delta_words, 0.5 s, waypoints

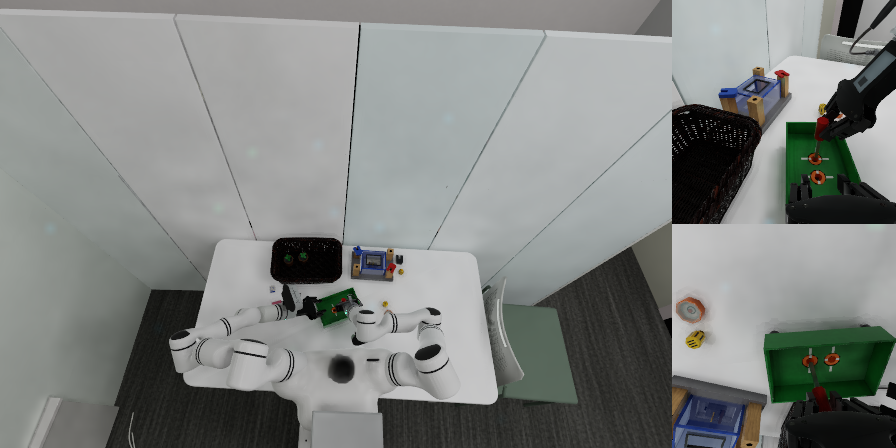R 50 1348 429, -16 87 46, -95 -1 -32, 17. L -42 1350 415, 72 62 30, 38 1 -93, 32. Camera 1462, 1 86 50, 100 -1 0

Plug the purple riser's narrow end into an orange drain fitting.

R left 23 up 7 near 9 tipaway 1 ccw 2 close 17 L left 25 away 1 tipaway 0 close 1
